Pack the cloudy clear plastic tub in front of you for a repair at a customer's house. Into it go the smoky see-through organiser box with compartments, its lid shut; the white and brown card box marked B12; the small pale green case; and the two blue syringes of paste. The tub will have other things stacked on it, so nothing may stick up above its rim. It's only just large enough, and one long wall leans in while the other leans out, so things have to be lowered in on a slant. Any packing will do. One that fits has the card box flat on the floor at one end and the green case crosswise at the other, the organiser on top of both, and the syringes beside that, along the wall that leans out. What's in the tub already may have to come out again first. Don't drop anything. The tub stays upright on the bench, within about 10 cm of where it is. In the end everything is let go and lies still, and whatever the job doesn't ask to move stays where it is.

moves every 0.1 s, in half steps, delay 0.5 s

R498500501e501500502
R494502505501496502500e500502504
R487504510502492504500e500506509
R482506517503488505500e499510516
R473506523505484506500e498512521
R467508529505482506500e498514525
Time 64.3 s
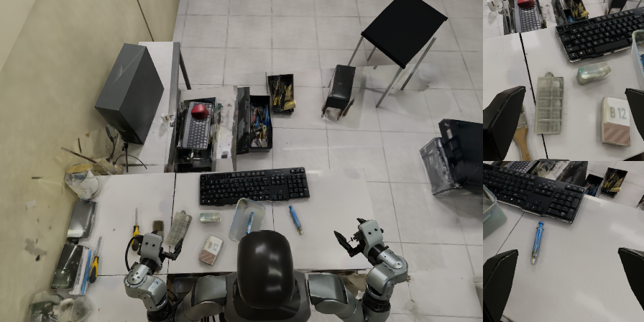C566 R577720292462562569590509542082e581718230 L439720290525560576596496471082e445722226

R458510533505478506500e496514530
R448510535506472508500e495516537
R441510538506468508500e495516542
R433508540508466507500e493516547
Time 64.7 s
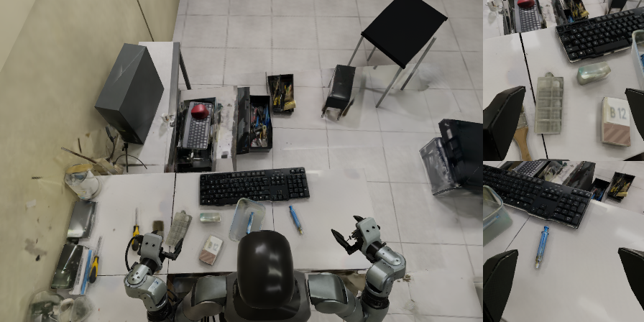C566 R575720294456559568588511547082e581719232 L439720290525560576596496471082e445722226

R422508541510462507500e490516551
R412506539511458506500e488514554
R404504536511454504500e488510559
R395500531512452503500e485506562
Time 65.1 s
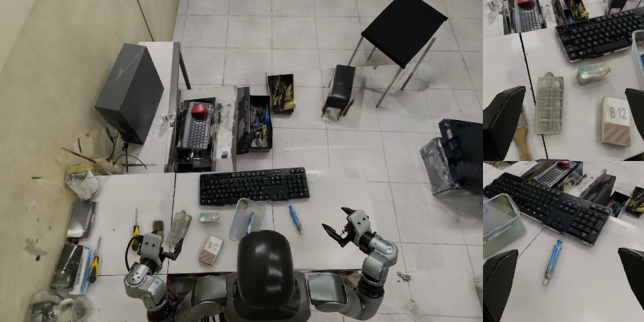C566 R567721300443553563579513560082e580722238 L439720290525560576596496471082e445722226

R387500523513448500500e482504566
R381498515516446497500e478500567
R380498507519444493500e476496568
R378500499520442491500e475490569
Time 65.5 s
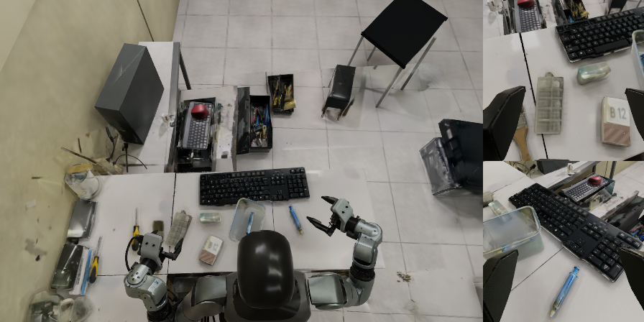C566 R553722308427546551562513577082e578725248 L439720290525560576596496471082e445722226

R380502487520442486500e472486568
R382506478521442484500e469480567
R386512469524442480500e469476565
R395518463526440479500e467472562
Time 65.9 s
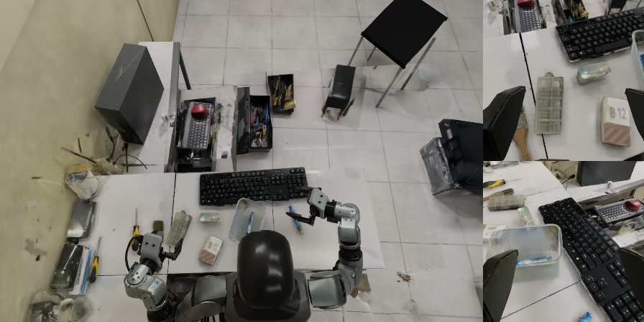C566 R534721313414542530535505593082e575725260 L439720290525560576596496471082e445722226

R406522458527440477500e465466558
R417528455528442474500e464462556
R432536454530446470500e464460552
R447542456532448470500e464458545
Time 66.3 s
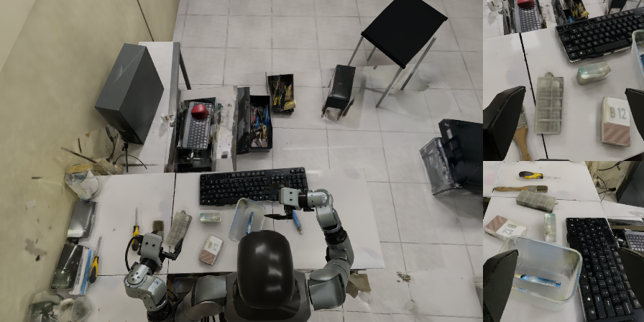C566 R513721312412547505501492600082e570722272 L439720290525560576596496471082e445722226

R460546461531450468500e464456541
R472548469533452467500e463452539
R485550478532454465500e465450534
R499550487532456465500e465450529
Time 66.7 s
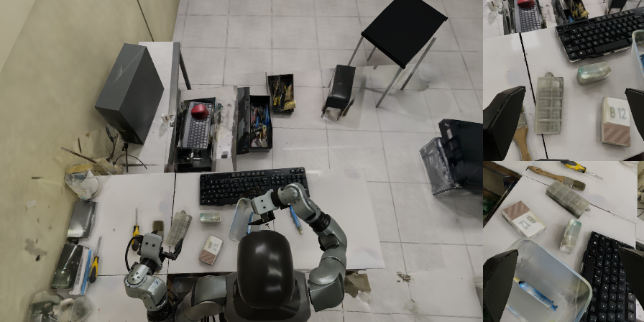C566 R497725305422560483464479591082e564716283 L439720290525560576596496471082e445722226

R510548498532460465500e467452524
R519544507532464465500e470454521
R525538515531468466500e472454515
R528532522530470469500e473456513
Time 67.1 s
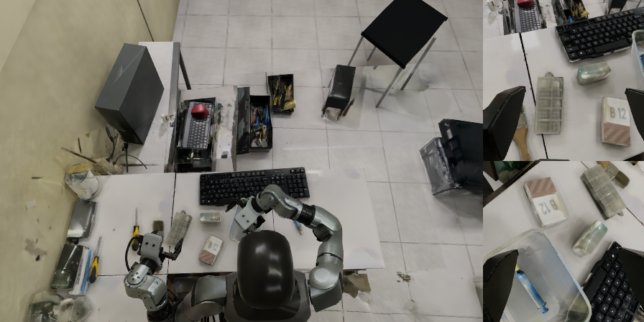C566 R490733299440576476438475574082e559709289 L439720290525560576596496471082e445722226

R531524530529474471500e476458511
R531518534525478473500e477460508
R529512535524480476500e478464506
R528506536521484479500e482468504
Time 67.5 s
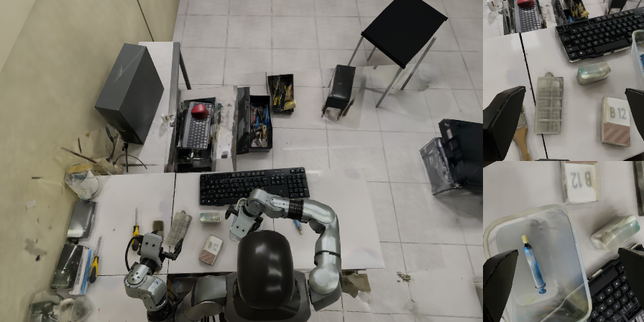C566 R492743298468593481415481549082e553700294 L439720290525560576596496471082e445722226

R524500533518486483500e486472502
R518496529516490486500e487476501
R512494525513492490500e489480501
R505492520510494493500e491486500
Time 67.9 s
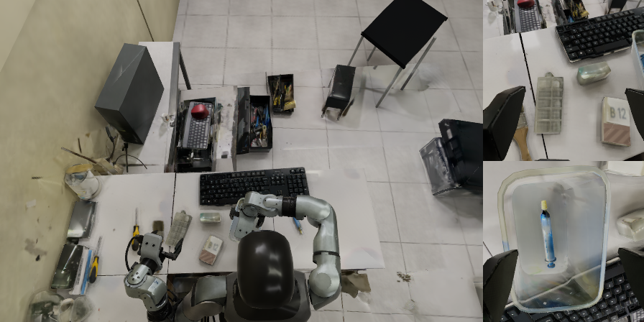C566 R498748301488599492406492533082e549694296 L439720290525560576596496471082e445722226

R496488515508496498500e494490501
R492488512507498501500
R492486510505498502500
R491486509505498502500
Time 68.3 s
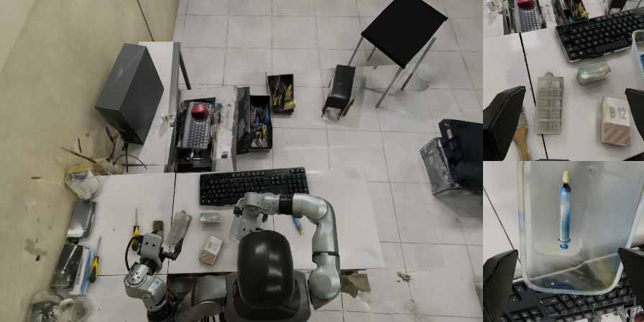C566 R503750305499600499403500526082e547690296 L439720290525560576596496471082e445722226

R491486509
R493490508
R494494505
R495496504
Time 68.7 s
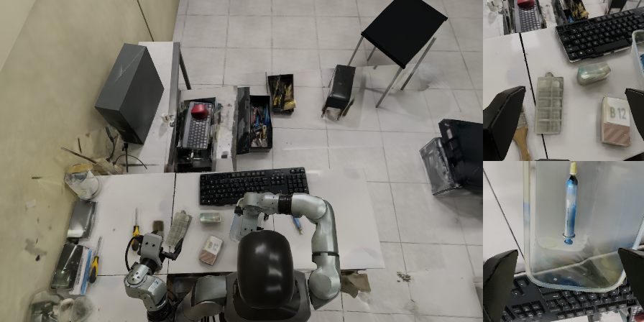C566 R504751306503600502403502524082e546689297 L439720290525560576596496471082e445722226

R496496502
hold
hold
hold
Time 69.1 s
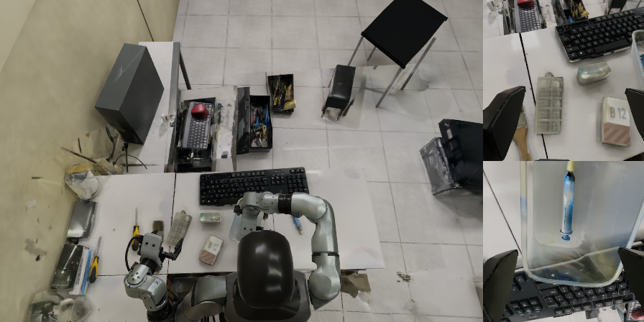C566 R503750307502600503403501524082e546688297 L439720290525560576596496471082e445722226

hold
R503508501500502500460
R504516505500504500460
R505526506500506500460
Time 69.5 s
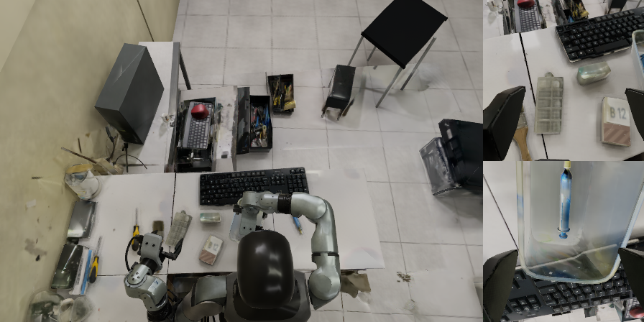C566 R503749308502600504403501523082e546688297 L439720290525560576596496471082e445722226

R507534506500506500476
R506538504499504498488
R505538502
R504538500
R506538499
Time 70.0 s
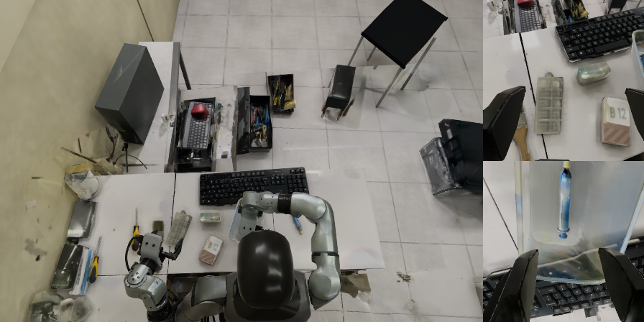C566 R503750308501600504403500524042e546689297 L439720290525560576596496471082e445722226

R506538499
R507532501
R506532499
R506534499
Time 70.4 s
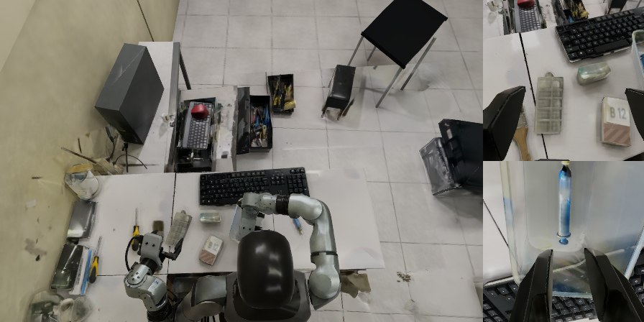C566 R503756309502600504403500526024e545692296 L439720290525560576596496471082e445722226

R506538499
R506538499
R508540498
R508532498
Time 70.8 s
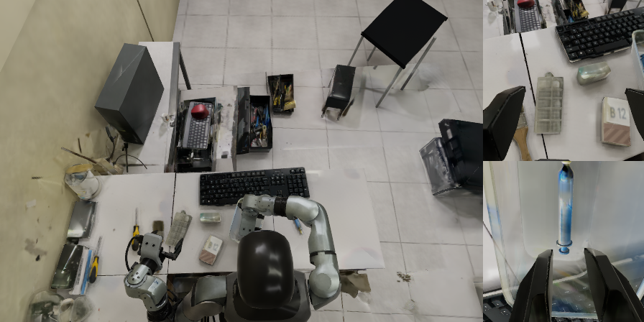C566 R503761309501600504404500526024e543696296 L439720290525560576596496471082e445722226

R508524498
R506518499
R505518497
R507518497
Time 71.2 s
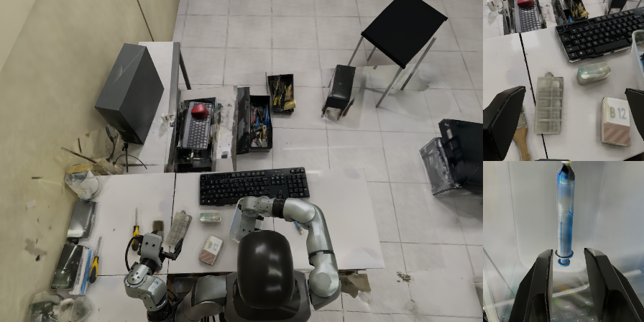C566 R503767309501600504404500527024e542699295 L439720290525560576596496471082e445722226

R507514497499500498476
R507510497499498498476
R506508495499498498487
R506508495499498498487
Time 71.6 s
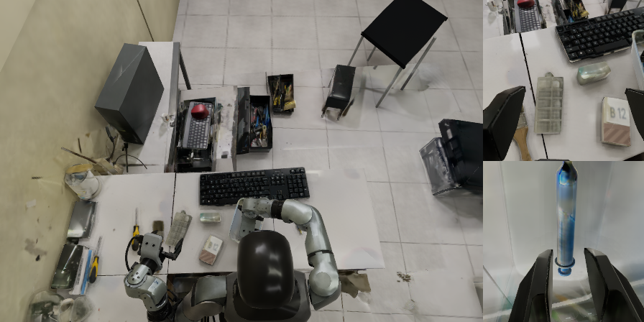C566 R503770309501600504404500527024e541701294 L439720290525560576596496471082e445722226

R506508495499500498487
R507496497
R507484497
R505472496
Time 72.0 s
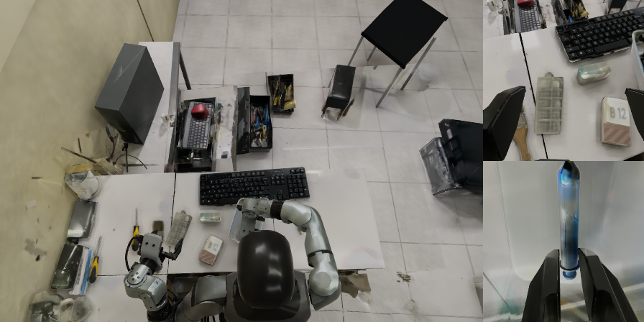C566 R503771309501600504404500527013e540702294 L439720290525560576596496471082e445722226

R499464498
R497466497
R497468497
R497466497
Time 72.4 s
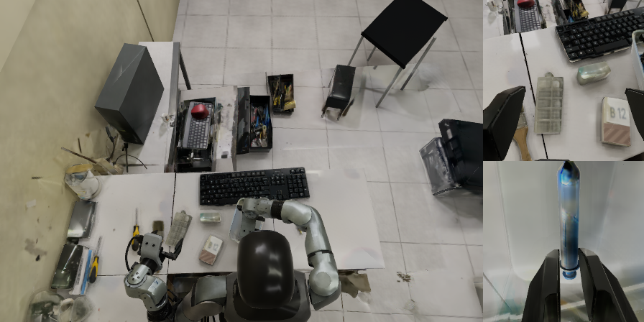C566 R503771309501600504403500526013e541701294 L439720290525560576596496471082e445722226

R497462497
R497462497
R495466498
R495466498
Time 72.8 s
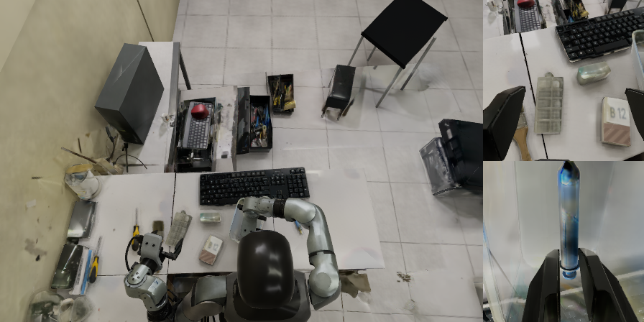C566 R504766309502600505403501525013e543698295 L439720290525560576596496471082e445722226

R496462500
R497460499
R497460499
R497466497
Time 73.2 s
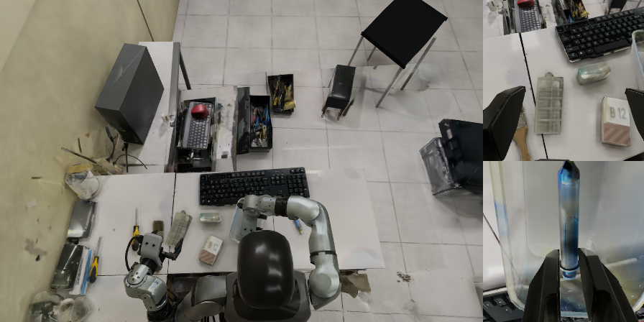C566 R504760309502600505403501525013e544695296 L439720290525560576596496471082e445722226

R497468497496510491490
R497468497493518481490
R498476501493516485490
R499486503496510495490
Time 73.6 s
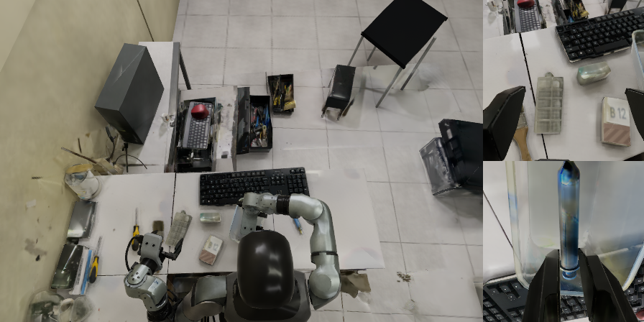C566 R504755309503600505403501525013e545691296 L439720290525560576596496471082e445722226

R501492502
R498494501
R498494501
R497494499
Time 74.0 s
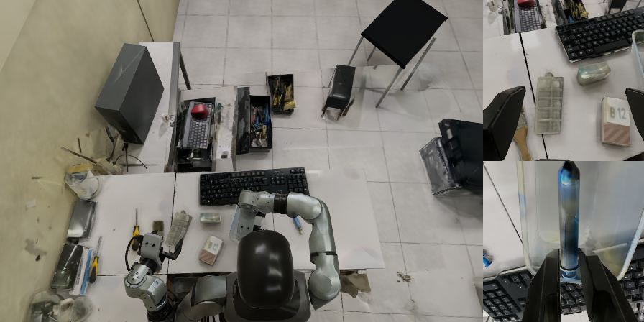C566 R504750308508600503404507528013e543689296 L439720290525560576596496471082e445722226

R498494501
R498496501
hold
hold
hold
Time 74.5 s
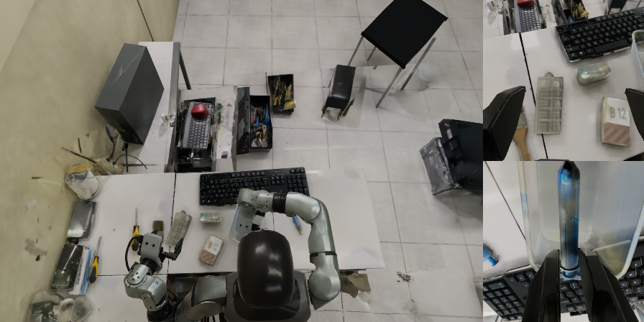C566 R504749309511599501406510532013e542689296 L439720290525560576596496471082e445722226

R512500508501502497490e504498500
R545504525504502494490e521490502
R593506543507504486490e542480500
R639510552506506480490e563474497
R671510542500506476490e575470490
R688506521494508477490e578468484
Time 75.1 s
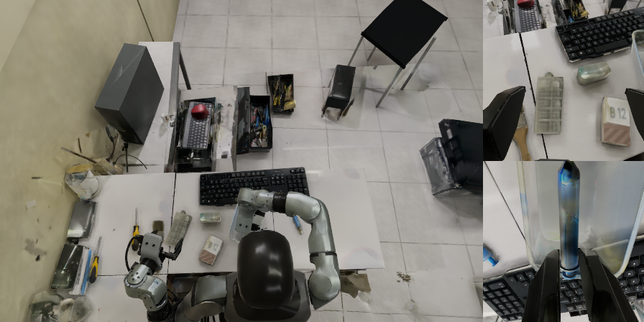C566 R504749309511599501406510533013e543688296 L439720290525560576596496471082e445722226

R689502498488512479490e577470475
R669502475483514483490e568476471
R635504464483512488490e554482473
R587504469488508492490e534488482
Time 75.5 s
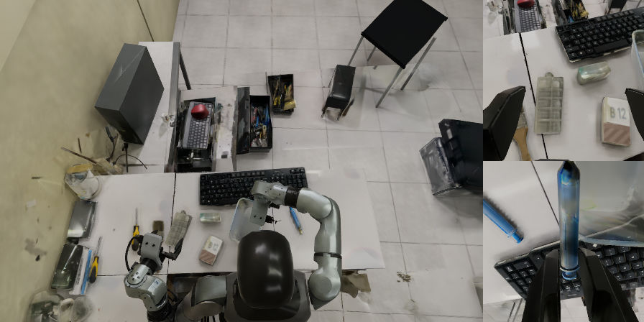C566 R521749317518598504409515538013e551684296 L439720290525560576596496471082e445722226

R544504480491502495490e514496491
R517504490
R511504495
R510504498
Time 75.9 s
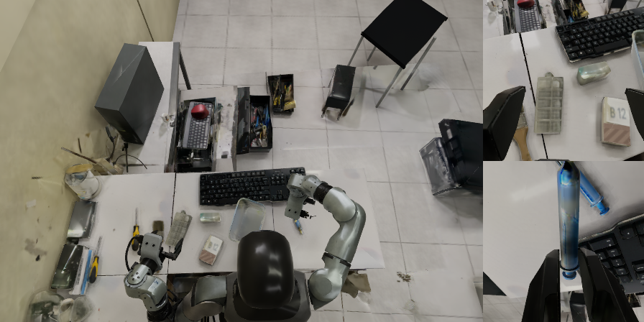C566 R552748318528596497415526546013e564679292 L439720290525560576596496471082e445722226

R510504498
R510504498
R506502499
R504502500
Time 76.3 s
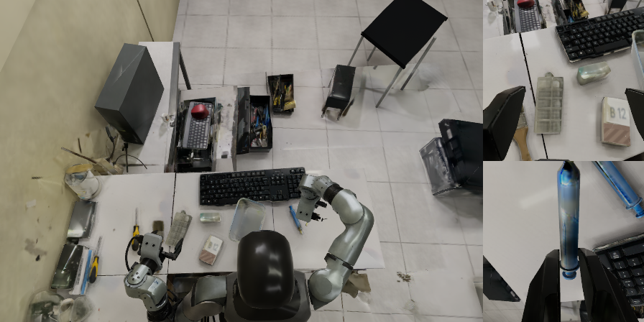C566 R559748315529595492416529546013e568678290 L439720290525560576596496471082e445722226

hold
hold
hold
hold
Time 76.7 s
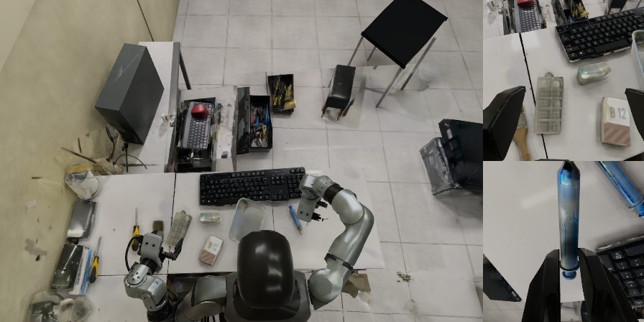C566 R560748315530595492416530546013e568678290 L439720290525560576596496471082e445722226

L499500503e498500501
L494500507501500506500e497500503
L492502515501502511500e495500509
L486500526502504519500e492500515
L477500535504504527500e490500520
L472500544506504532500e489500523
L470498554508506540500e487498528
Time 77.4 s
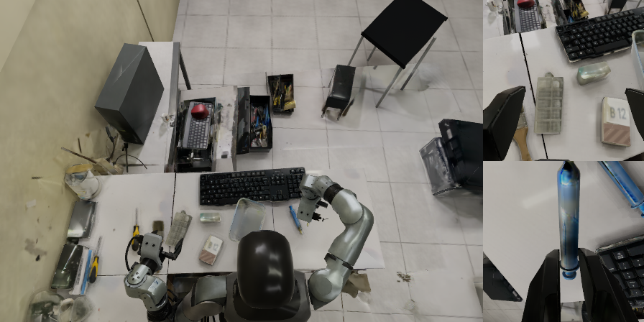C566 R560748315530595492417531546013e568678290 L439720290525560576596496471082e445722226

L469492563508508547500e484496532
L471486571512510554500e482494537
L474480576514510559500e483492539
L481474584517514565500e484490541
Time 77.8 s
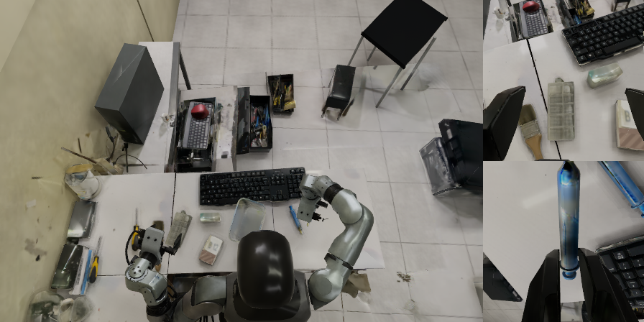C566 R560748315530595491417531546013e568678290 L438719295521561576595507468082e443722229

L490464588518516571500e483486543
L503458591522520576500e483484545
L516452592524524581500e485482544
L533448590526530585500e485478544
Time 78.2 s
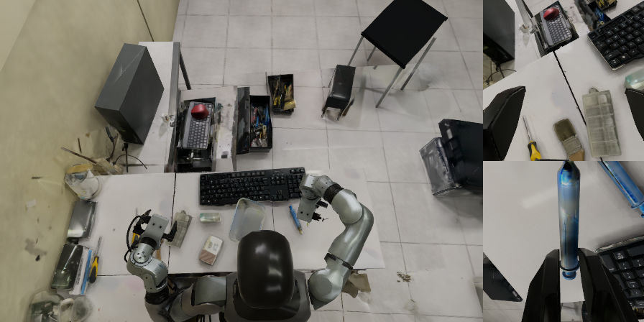C566 R560748315530595491417531546013e568678290 L434718306508560580587535465082e440721235

L554446588528536589500e485474544
L573452581528542589500e488472541
L588462572528548589500e489470538
L602480559526554589500e490466535
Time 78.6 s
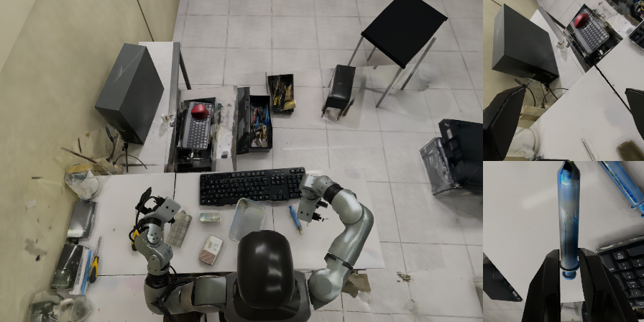C566 R560748315530595491417531546013e568678290 L435712321493550586560571463082e437719243

L612502543522558591500e491464533
L614526527515562590500e492464530
L609550511510564588500e495462527
L592578495499566584500e495462522
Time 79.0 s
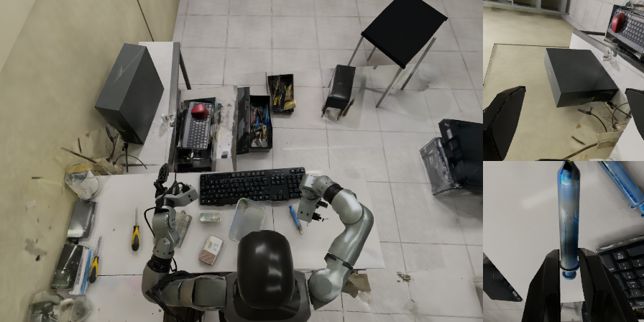C566 R560748315530595491417531546013e568678290 L447705335493530595507595470082e435714250

L571602478491566581500e495460518
L544618462481562577500e495462513
L513630448473558574500e497462508
L482636433466552569500e498464505
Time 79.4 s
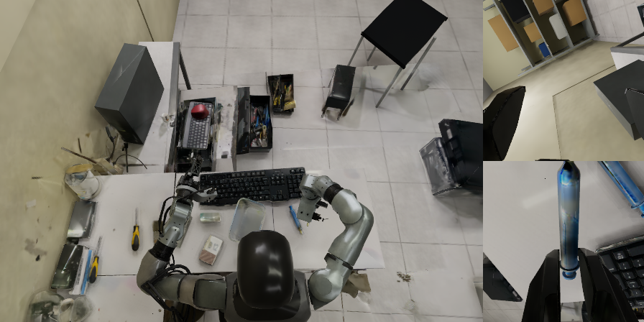C566 R560748315530595491417531546013e568678290 L466709340515520597449585490082e433708256

L453632423459546563500e498464501
L428620412454536559500e497466499
L411604407450528554500e498470496
L397588402449520548500e499472494
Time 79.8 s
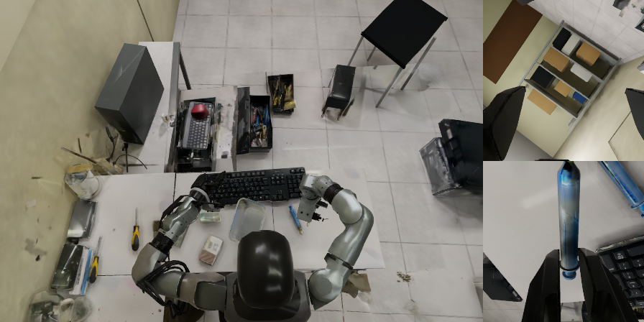C566 R560748315530595491417531546013e568678290 L477726336536536586418556511082e432702259

L393570402451514542500e499474494
L390552401452508540500e500476491
L398536408456502534500e500480491
L406522416461498529500e500484491
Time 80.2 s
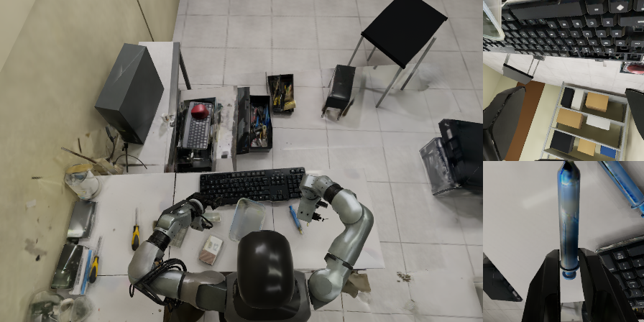C566 R560748315530595491417531546013e568678290 L467751318537573558407523529082e432695259

L418512428467496524500e500486491
L433504441473496519500e501488493
L449500457483496515500e500490496
L466498474489496510500e500492496
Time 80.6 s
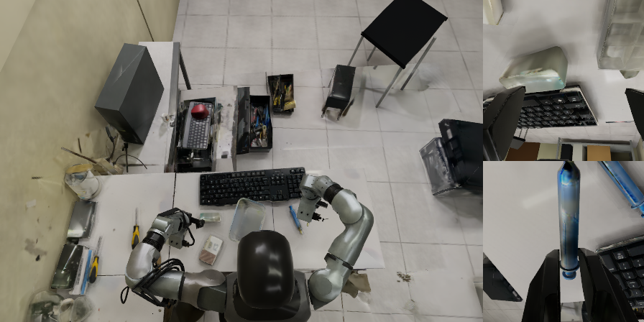C566 R560748315530595491417531546013e568678290 L448762300520593530406509533082e432690258

L481496491496498506500e501496497
L489496501
L494496505
L492494506
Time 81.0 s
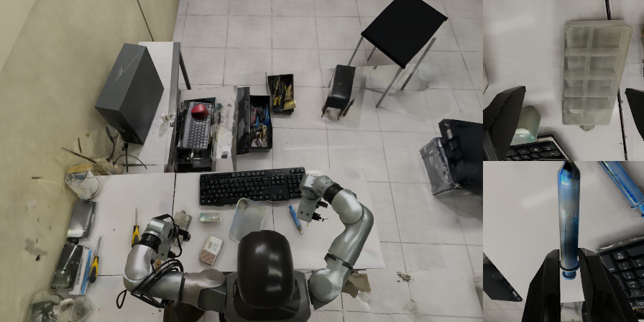C566 R560748315530595491417531546013e568678290 L435764287507599510405504531082e431688257

L494494507
L494494507
L494496507
L496496506
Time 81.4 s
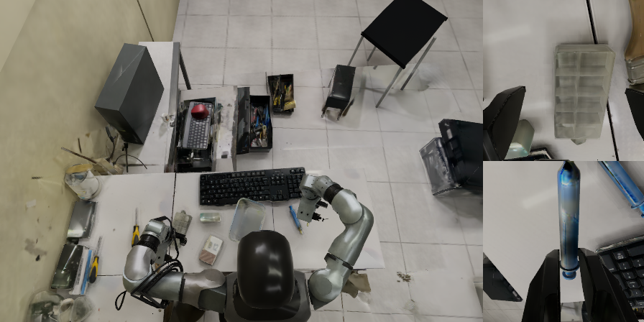C566 R560748315530595491417531546013e568678290 L433764284505600506405503530082e432688256

L498498505
L499498503
hold
hold
hold
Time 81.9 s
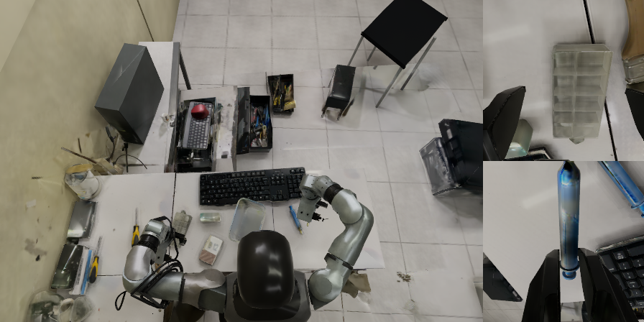C566 R560748315530595491417531546013e568678290 L432764284504600507404502530082e432687256

hold
L500510504500500500493
L498520510500498500493
L495530509500498500495
L492532506
L493530499
L495526498
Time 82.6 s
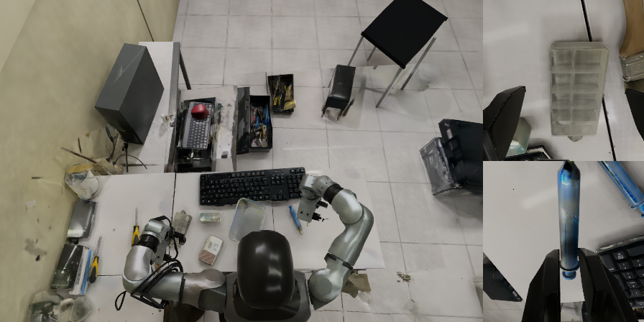C566 R560748315530595491417531546013e568678290 L432763284504600507404501530080e432688256

L496520495
L497516497
L498512496498500501460
L498508496498500501460
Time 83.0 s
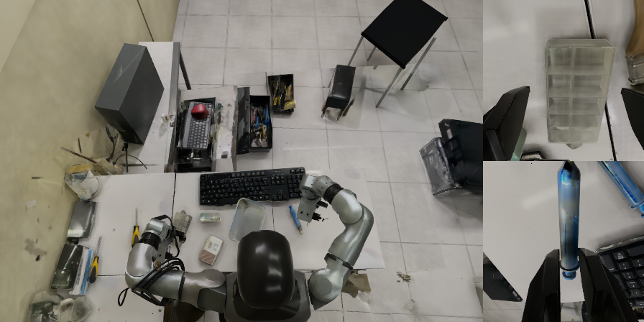C566 R560748315530595491417531546013e568678290 L432768286504600508404502529075e432691258

L497504495498500501460
L497504495498500501460
L497504495498500501460
L497504495498500501460
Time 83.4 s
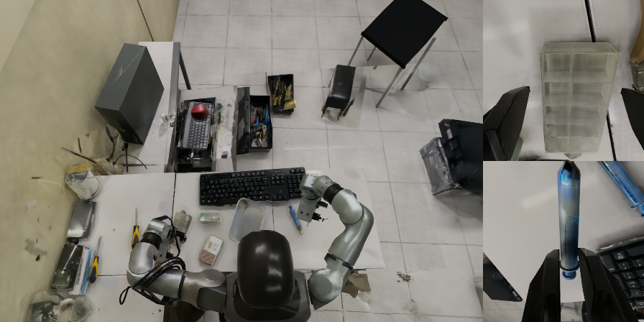C566 R560748315530595491417531546013e568678290 L432771286504600508404502528068e432692259

L498492496
L498480496
L500468496
L503464501
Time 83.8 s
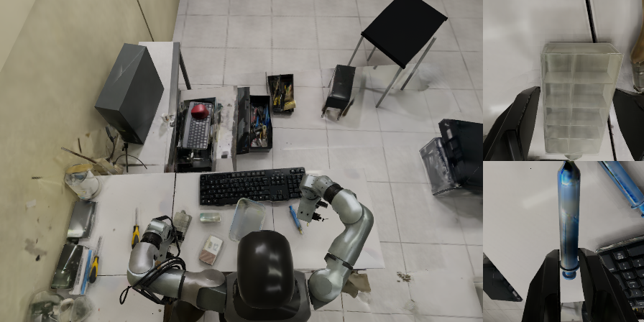C566 R560748315530595491417531546013e568678290 L432771287504600508404502528057e432692259

L507472506
L509472505
L507468506
L507462506
L509462505
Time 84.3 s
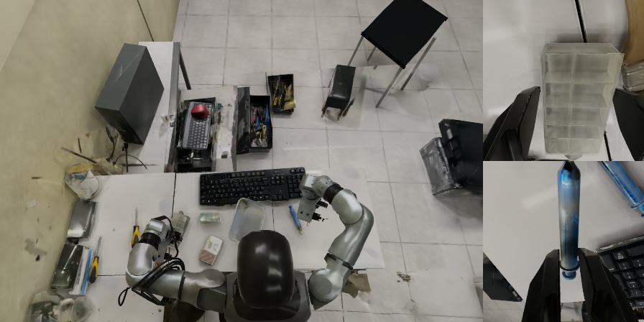C566 R560748315530595491417531546013e568678290 L430768285502600507404500528058e432691259

L508462503
L508462503
L509466505
L506466504
